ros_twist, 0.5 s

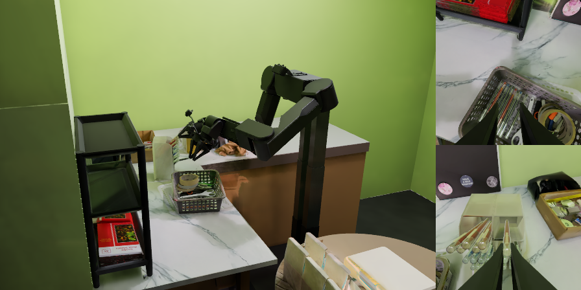R 511 -238 211, 88 -25 -40, -28 -96 0, 8. L 553 112 232, 63 16 -76, 26 -97 1, 26. Camera 1010 1610 856, -33 -88 -34, -94 35 0

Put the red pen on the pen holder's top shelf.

right_twist: {linear: {x: -0.026, y: 0.009, z: 0.008}, angular: {x: 0.00, y: 0.02, z: 0.00}}
right_gripper: {position: 0.024}
left_twist: {linear: {x: 0.000, y: 0.000, z: 0.000}, angular: {x: 0.00, y: 0.00, z: 0.00}}
left_gripper: {position: 0.026}
